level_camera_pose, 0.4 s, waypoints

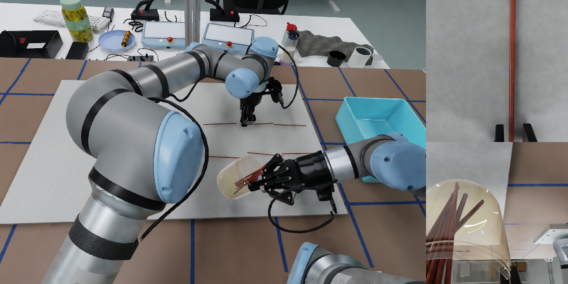R 138 543 293, -86 50 -6, 6 -1 -100, 4. L 164 684 637, -1 100 0, 12 0 -99, 18. Camera 711, 6 79 62, 100 -7 0
R535636323414550494506499400004 L541671409499600500512500401018

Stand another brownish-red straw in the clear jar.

R535636323414550494506499400000 L541672409500600501512501401018
